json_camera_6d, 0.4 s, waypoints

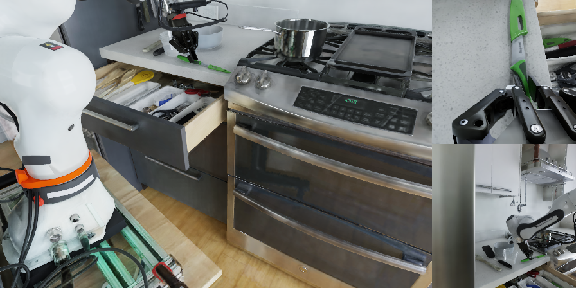R -86 -320 1032, 38 89 27, -62 46 -64, 17. Camera 369, -2 -81 -59
{"arm": {"position": [-0.086, -0.320, 1.032], "rotation": [0.687, -0.078, -0.722, -0.619, 0.458, -0.638], "gripper": 0.017}}

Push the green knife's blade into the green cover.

{"arm": {"position": [-0.083, -0.318, 1.022], "rotation": [0.686, -0.104, -0.720, -0.598, 0.482, -0.640], "gripper": 0.000}}
